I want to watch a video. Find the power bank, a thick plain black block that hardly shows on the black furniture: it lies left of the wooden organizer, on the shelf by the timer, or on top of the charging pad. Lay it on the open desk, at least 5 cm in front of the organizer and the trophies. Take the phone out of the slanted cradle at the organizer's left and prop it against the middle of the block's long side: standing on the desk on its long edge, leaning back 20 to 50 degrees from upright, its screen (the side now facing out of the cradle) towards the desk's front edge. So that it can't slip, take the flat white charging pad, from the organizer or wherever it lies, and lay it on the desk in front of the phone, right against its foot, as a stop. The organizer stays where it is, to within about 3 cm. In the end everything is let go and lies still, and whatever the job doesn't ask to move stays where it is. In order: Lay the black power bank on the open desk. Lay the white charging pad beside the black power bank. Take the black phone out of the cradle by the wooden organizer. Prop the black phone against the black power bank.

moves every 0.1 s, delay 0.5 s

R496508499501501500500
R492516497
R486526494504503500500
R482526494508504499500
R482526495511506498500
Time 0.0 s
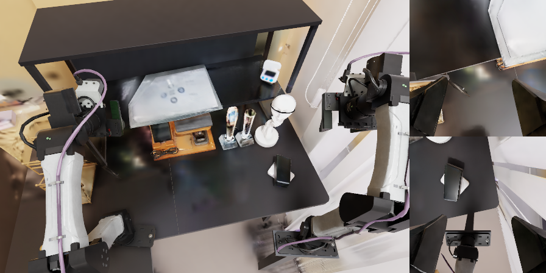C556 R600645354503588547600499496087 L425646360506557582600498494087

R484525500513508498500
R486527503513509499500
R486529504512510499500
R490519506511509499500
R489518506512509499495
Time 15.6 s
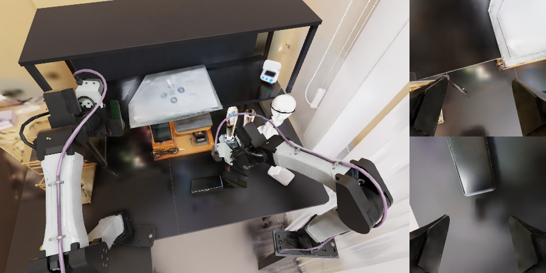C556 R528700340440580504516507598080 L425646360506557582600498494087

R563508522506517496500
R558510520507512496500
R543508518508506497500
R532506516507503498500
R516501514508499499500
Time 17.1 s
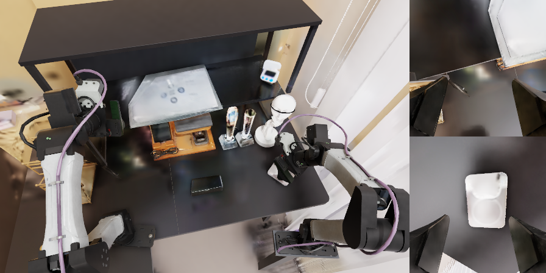C556 R576707350458584534568505573080 L425646360506557582600498495087

R500498500
R500498499
hold
hold
hold
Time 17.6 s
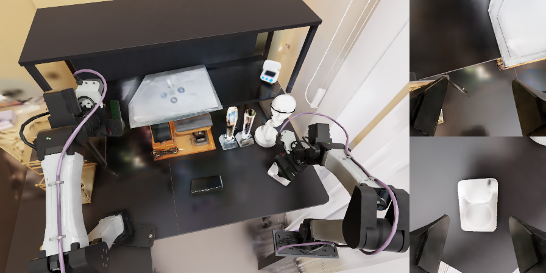C556 R577706352458583538568501574080 L425646360506557582600498495087

hold
hold
R500506499499499500500
R499513499499498500500
R499520500499497500500
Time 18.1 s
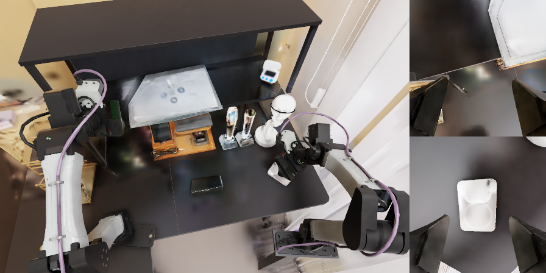C556 R577705352458582538568500574080 L425646360506557582600498495087

R498523501500496500500
R498522503500496500500
R498517504500497500500
R499514505
R499513504
R498514502
R498514502
R498513502
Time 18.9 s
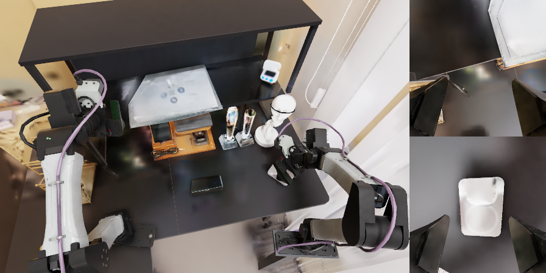C556 R577712351457583536566501575080 L425646360506557582600498495087

R498513502
R498511501
R498509501
R498506501
R498506500
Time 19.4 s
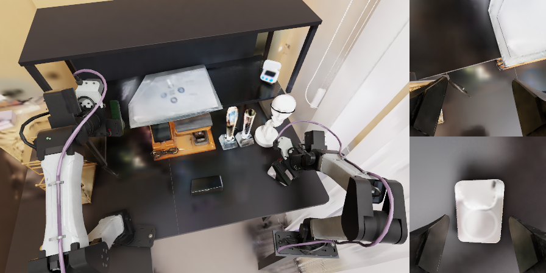C556 R577715352457582537566500575080 L425646360506557582600498495087

R498506500
R498506499
R499505499
R499502500
hold
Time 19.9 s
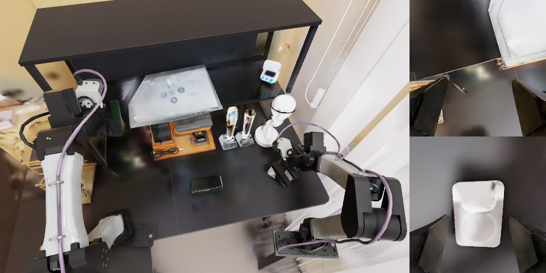C556 R577717352457582538566500575080 L425646360506557582600498495087

hold
hold
R500501500
R500502500
R500502500500499500491
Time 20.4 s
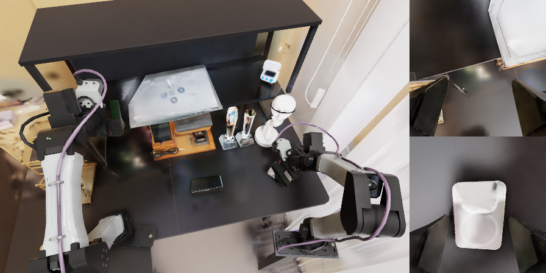C556 R576718352457583536565501576080 L425646360506557582600498495087

R500502500500499500491
R500501499500500500494
hold
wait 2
R500500499500500500460
R500500500500500500460
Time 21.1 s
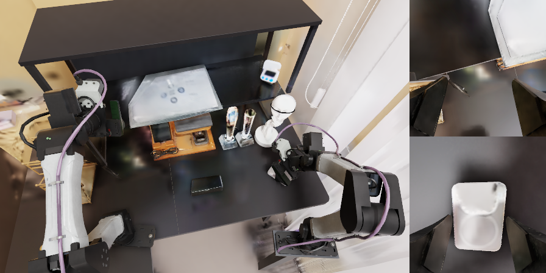C556 R576719352457583536565501576072 L425646360506557582600498495087

R500499500500500500460
R500499500500500500460
R500500500500500500460
hold
hold
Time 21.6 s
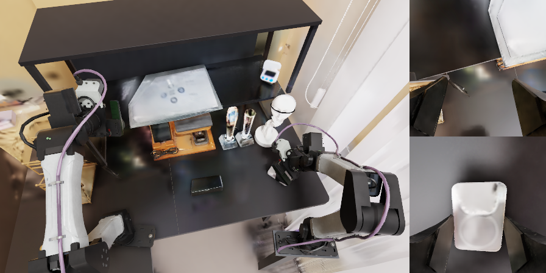C556 R576719352457583536565501576065 L425646360506557582600498495087

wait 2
R500495500
R500491500
R495480496500498500490
R490470492500496500490
R475461484501490500490
R463457477501485500490
R451463467500480500490
R446470459498478500490
R442478455497476499490
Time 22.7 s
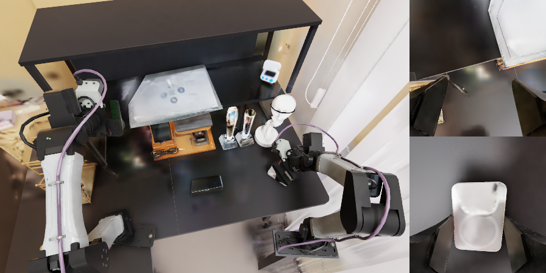C556 R576717350456583535564502577065 L425646360506557582600498495087

R441481456498475499490
R440483460499475499490
R440483465501477499490
R439488472502480498490
R437495477502483498490
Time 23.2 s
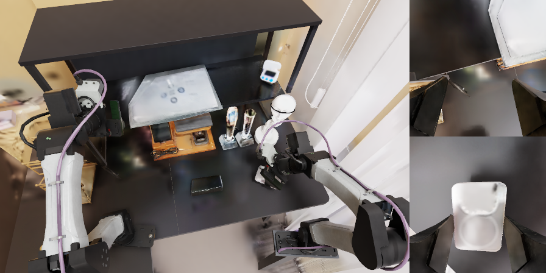C556 R551706336445582517531502595065 L425646360506557582600498495087

R436500484504485499490
R432500490505487502490
R438505497506491504490
R445510502506495505490
R459516508506499505490
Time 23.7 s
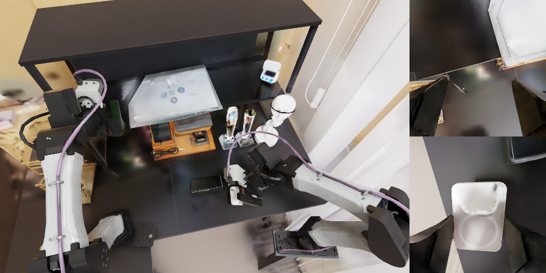C556 R526706317445583490492506599065 L425646360506557582600498495087

R467518512506502504490
R473514515507503505490
R478512514506503505490
R484508511506503504490
R489507509505503502490
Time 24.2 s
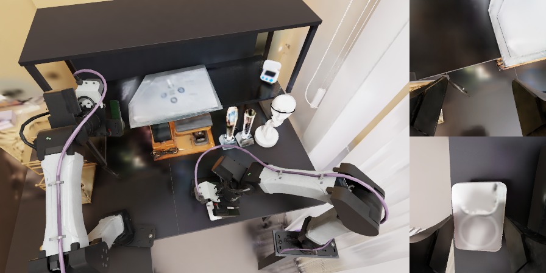C556 R510713311449584481476508597065 L425646360506557582600498495087

R494505507504503501490
R495503506503503500490
R496503505503503500490
R497503505503503500490
R497503505503503500490
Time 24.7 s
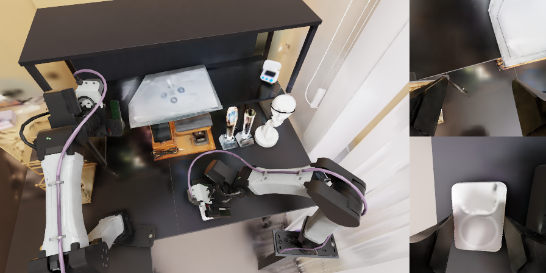C556 R505718314445582484477504597065 L425646360506557582600498495087

R498503504502502499490
R499503503
R500502502
R500502502
R501502501
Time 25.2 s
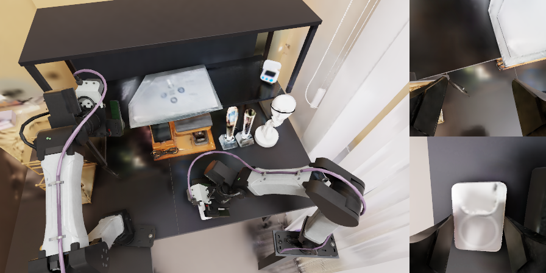C556 R504718315444582486478502598065 L425646360506557582600498495087

R501502500
R502500499
R502498498
R502498495
R503498493
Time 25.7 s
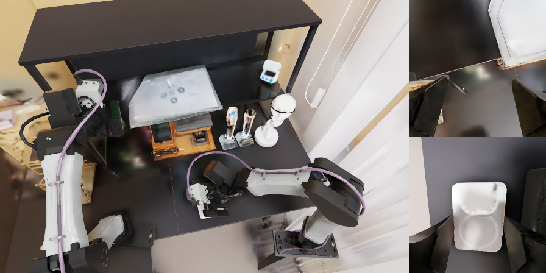C556 R503719315444582487479501598065 L425646360506557582600498495087

R503499493
R504501493
R505501495
R505501495
R506501496
R505501496
R506501496
R506501496
